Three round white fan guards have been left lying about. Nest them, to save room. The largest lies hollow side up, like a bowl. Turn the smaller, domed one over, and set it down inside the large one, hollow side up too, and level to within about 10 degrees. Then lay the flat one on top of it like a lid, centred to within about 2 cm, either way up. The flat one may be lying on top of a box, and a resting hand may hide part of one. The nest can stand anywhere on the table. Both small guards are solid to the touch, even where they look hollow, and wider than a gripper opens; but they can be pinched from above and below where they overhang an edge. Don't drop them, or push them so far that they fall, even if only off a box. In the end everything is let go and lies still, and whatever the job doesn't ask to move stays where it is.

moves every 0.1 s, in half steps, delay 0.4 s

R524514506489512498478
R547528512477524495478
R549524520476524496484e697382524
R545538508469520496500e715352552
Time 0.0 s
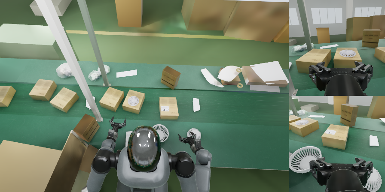C557 R588814364481558579597499524102e580774219 L450811401518526595598503481102e414788240

R552546505467522495500e678374583
R552542508469522496500
R554536512472522499500
R557532516473524501500e581454599
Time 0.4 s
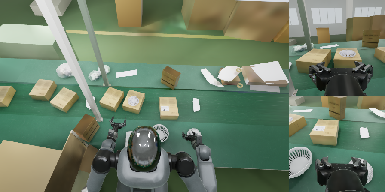C557 R596817367493567574600501509081e596766221 L450811401518526595598503481102e414788240

R558532517473526501500e570456601
R561530521475524502500
R555526519479522503500
R551520517482520502500e537446582
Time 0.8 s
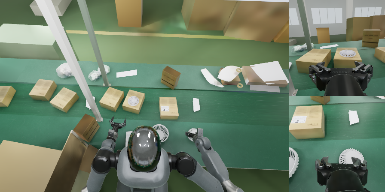C557 R607826368505582557599501490080e625748239 L450811401518526595598503481102e414788240

R536516511487514501500e528448564
R532512506491508499500
R514508500494504501500
R507504500
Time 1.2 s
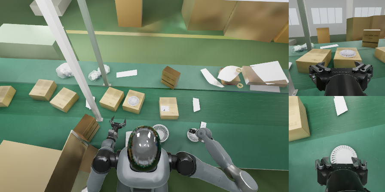C557 R618833371511592538595501470080e638739259 L450811401518526595598503481102e414788240

hold
hold
hold
hold
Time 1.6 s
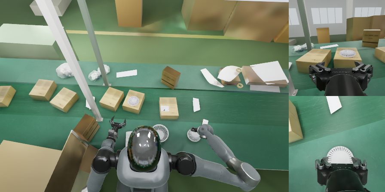C557 R623835373512594532594500465080e641733268 L450811401518526595598503481102e414788240

R514514530
R528530564
R537540565
R533550548
R520562520
R511568505
R498550477
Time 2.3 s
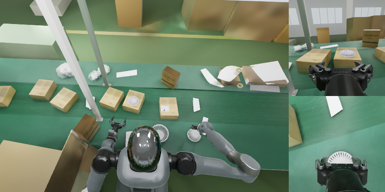C557 R625838381511594533594502465080e643727279 L450811401518526595598503481102e414788240

R492526461
R477510447
R470504437499498502500
R462502427499494502500
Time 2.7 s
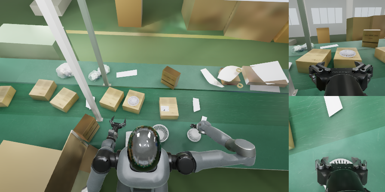C557 R628850386512594533593501465080e643720296 L450811401518526595598503481102e414788240

R458500425501492503500
R455500423501492503500
R457500424501492503500
R456498425501492503500
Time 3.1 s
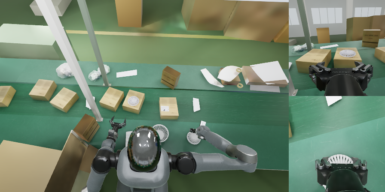C557 R625852375513594532594499466080e643723286 L450811401518526595598503481102e414788240

R457500424501494503500
R457498424501492503500e473494428
R458498422498492503500e476478439
R462500420497492501500
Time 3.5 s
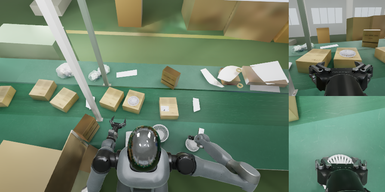C557 R618852360511594533596499472080e640731265 L450811401518526595598503481102e414788240

R460500419499492502500
R461500429499494502500
R470498440499494502500e477472461
R475498457
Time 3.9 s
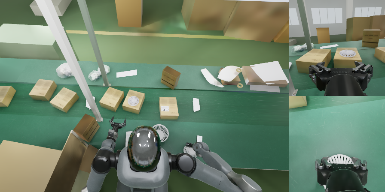C557 R612852347508594534597499477080e635732251 L450811401518526595598503481102e414788240

R485500469
R490498486
R493500493
R497500498
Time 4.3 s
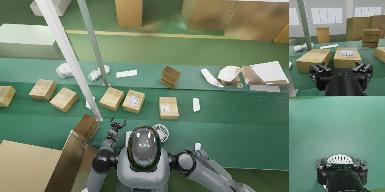C557 R605852332506594534599500483080e630727240 L450811401518526595598503481102e414788240

hold
hold
hold
hold
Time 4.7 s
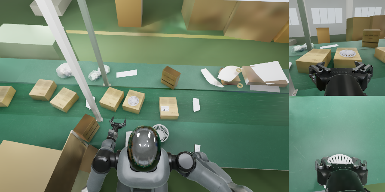C557 R604852329506594533599500483080e628726238 L450811401518526595598503481102e414788240

R496500488
R495500478
R495500475
R497500479e478500471
R497500483e476504470
R497500486
R498464499504502501500
R499430504506504502500
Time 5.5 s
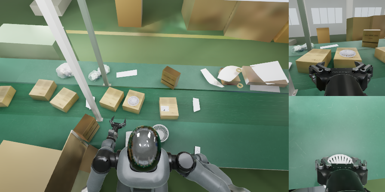C557 R603852325506594533599500484080e626724235 L450811401518526595598503481102e414788240

R496418495521514504500e396462403
R491422477533524507500e344454381
R493448452535536516500
R496468447537538520500
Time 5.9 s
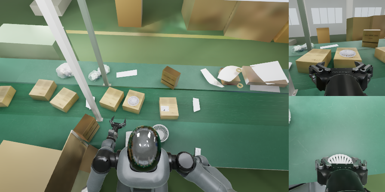C557 R602850322505594534599500483080e622723230 L450811401518526595598503481102e414788240

R504484436535536523500e335484442
R506490432533534526500e346504454
R514488438536534529500
R512490438535530530500
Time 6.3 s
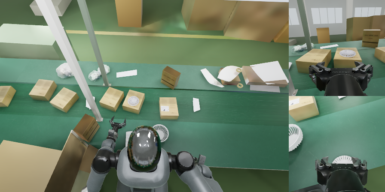C557 R600833319505583556593516468080e593713209 L450811401518526595598503481102e414788240

R512502438533528534500
R508508443534526536500
R508524448534524536500
R506538454534522536500
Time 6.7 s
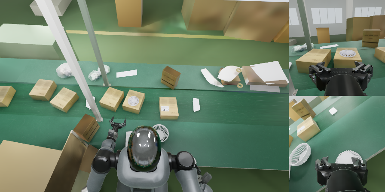C557 R599828308503565576578546457080e567712201 L450811401518526595598503481102e414788240

R506544458533520541500e539578502
R505546460533518541500e552580508
R500552464531512540500
R501556469534510544500
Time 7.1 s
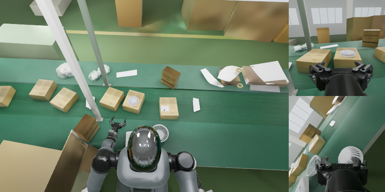C557 R599829298503543590553576462080e563720200 L450811401518526595598503481102e414788240

R505564484535506542500
R505574496536504540500e534644554
R506550502519502522500e524588537
R503528499
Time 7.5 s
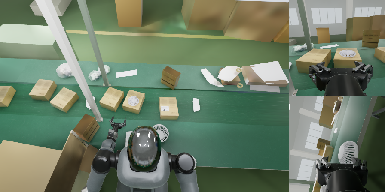C557 R599836291504518598522596482080e569739202 L450811401518526595598503481102e414788240

R503506495
hold
hold
hold
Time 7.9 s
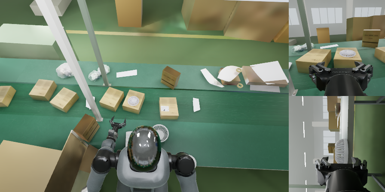C557 R599845291504499600500600501080e574760208 L450811401518526595598503481102e414788240

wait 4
R501500517500500500492
R501500532500500500492
R501496542502500501494
R501498542
R500498536
R501496532
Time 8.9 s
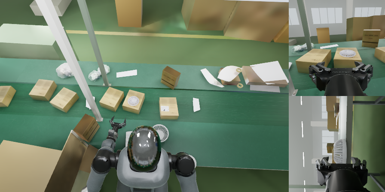C557 R599846292504501600500600499076e574760209 L450811401518526595598503481102e414788240

R502496523
R502496516
R500498507
R499498504
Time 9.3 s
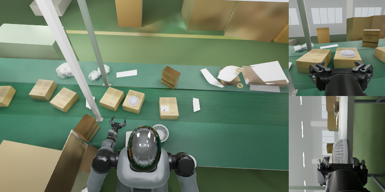C557 R599847299504501600500600499073e574761209 L450811401518526595598503481102e414788240

hold
hold
R501498503500502500460
R501500503500502500460
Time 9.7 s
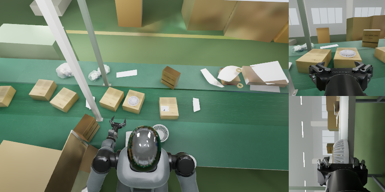C557 R600846301504500600500600500073e575761209 L450811401518526595598503481102e414788240

R500500500500500500460
R501500498500500500460
R500500500500500500460
R500500500500500500460
hold
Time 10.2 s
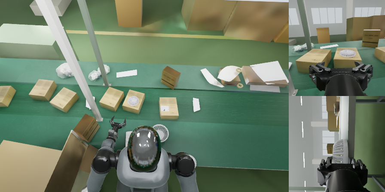C557 R600846302504500600500600500053e574761209 L450811401518526595598503481102e414788240

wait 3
R497470505496498495490
R492438512493496488490
R483420530488490478490
R472422546483486467490
R467420557481480459490
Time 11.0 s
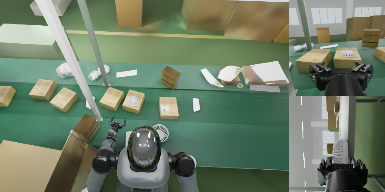C557 R599846302504501600500600499053e574759209 L450811401518526595598503481102e414788240

R464422562481476456490e530392491
R466432559485474454490e530412498
R464444555490474453490
R471464548496476452490
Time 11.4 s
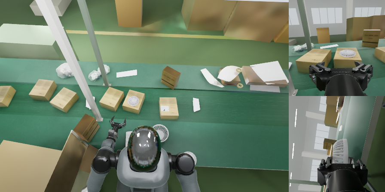C557 R596833308498513599520597487053e575743203 L450811401518526595598503481102e414788240

R474476543501474451490
R479484539504474450490
R480488537504476450490e491512499
R479488539506476451490e486518496
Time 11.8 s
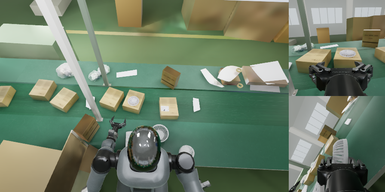C557 R589823319488527595556582484053e579728202 L450811401518526595598503481102e414788240

R483484541508476451490
R483486541508474451490
R481486540507472452490
R480486542510472452490e499528502
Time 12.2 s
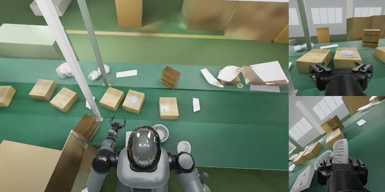C557 R585821325481532593581559496053e581727203 L450811401518526595598503481102e414788240

R478486541512472453490e494532501
R483484541512472453490
R481486540512470453490
R480486542513470454490
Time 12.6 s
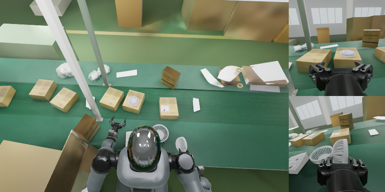C557 R581820333475537589596520519052e582730203 L450811401518526595598503481102e414788240

R478486541513470454490
R478484541515468455490
R480486542515468455490
R480486542518468454490e521538516
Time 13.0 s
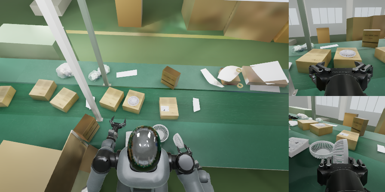C557 R577819340469541586590484540052e584736204 L450811401518526595598503481102e414788240

R478486541518468454490e521538519
R476488540516466458490
R473488537515464459490
R468494534512460463490
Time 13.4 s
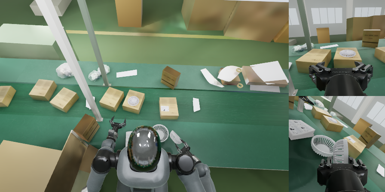C557 R572818347464545582567451556052e589742207 L450811401518526595598503481102e414788240

R460498531510456466490
R457504529508454469490
R455506528509452472490
R456510526510450471490
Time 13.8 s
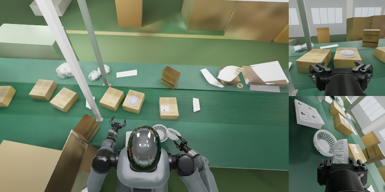C557 R568818354458549577532429563052e597748213 L450811401518526595598503481102e414788240

R459512526510452471490
R457510525510450473490
R457510525510448473490
R461512527513450473490
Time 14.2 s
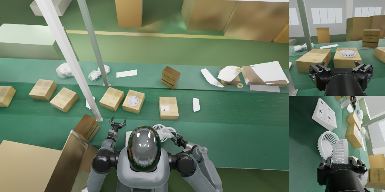C557 R559819360446556563493422562052e613752227 L450811401518526595598503481102e414788240

R460512524515448474490
R477508514507470486490
R497502508502492497490e515480531
Re505490508
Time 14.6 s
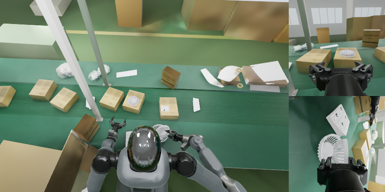C557 R550821364438563546456423547052e630751249 L450811401518526595598503481102e414788240

hold
hold
hold
R496516502
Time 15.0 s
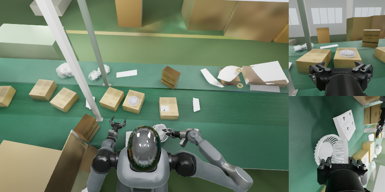C557 R546822367436566538443425534052e637747264 L450811401518526595598503481102e414788240

R492528505
R491532506
R492532509
R493528507e495524508
R492524505e496518509
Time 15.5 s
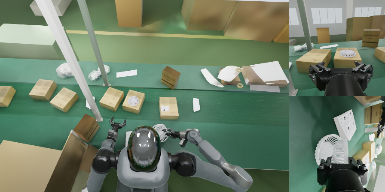C557 R545825367436567538443425534052e638747265 L450811401518526595598503481102e414788240

R495516504
R497510505
R498504506
hold
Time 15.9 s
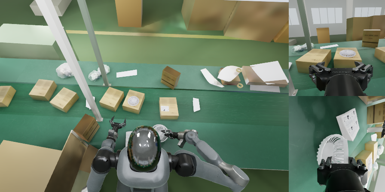C557 R544831367436567538443426534052e636753266 L450811401518526595598503481102e414788240

hold
hold
hold
R500498500501500498518
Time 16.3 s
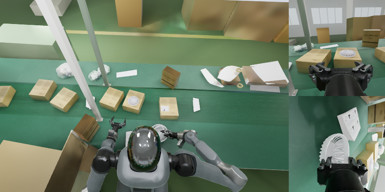C557 R543833368436567538443425534052e636755267 L450811401518526595598503481102e414788240

R500498500501500498518
R501492498500500500516
R505488496500500500505
R513478492
R519472486
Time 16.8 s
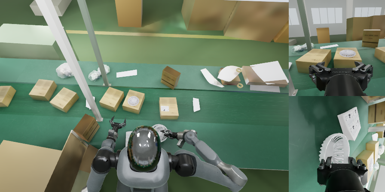C557 R543833368436567538442426534059e636754267 L450811401518526595598503481102e414788240

R525466483e526406512
R528464480e512430489
R531456475
R534446474
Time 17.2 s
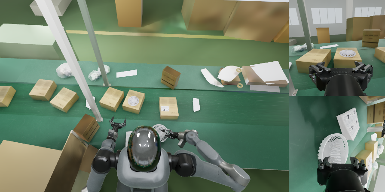C557 R545830367436566538443425534069e637749266 L450811401518526595598503481102e414788240

R521462490
R506486502
Re504492505
hold
